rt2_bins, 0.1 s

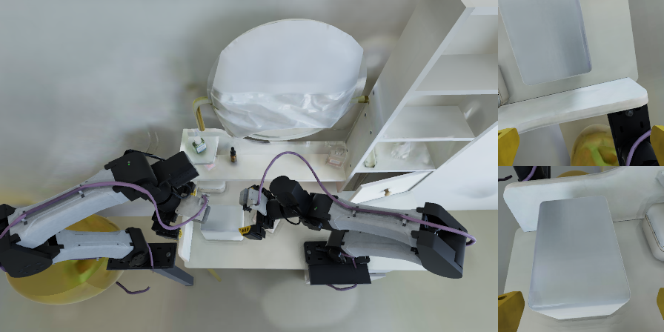R 95 -21 128, 9 84 -53, 99 -11 -1, 94. L 71 142 190, -5 -20 -98, -97 23 1, 93. Camera -172 -37 878, 50 0 -87, -1 -100 -1

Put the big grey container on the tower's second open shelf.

0 127 128 126 127 128 129 0 128 128 128 128 128 128 0
